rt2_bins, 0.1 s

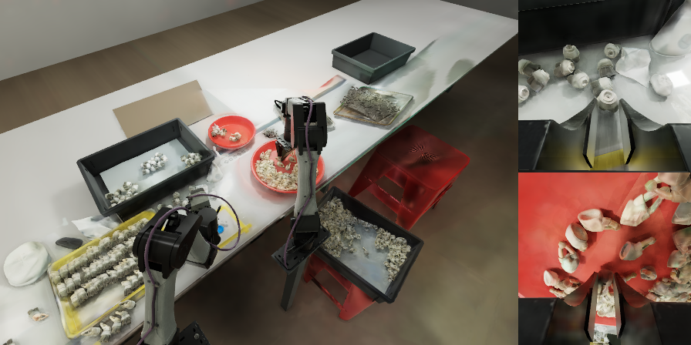R 324 -465 27, 1 0 -100, -100 9 -1, 18. L 342 -57 25, 96 -25 -14, -26 -97 -1, 25. Camera -211 120 837, 50 -42 -76, -65 -76 0

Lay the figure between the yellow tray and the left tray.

0 128 135 142 129 115 133 255 128 131 140 136 122 127 255
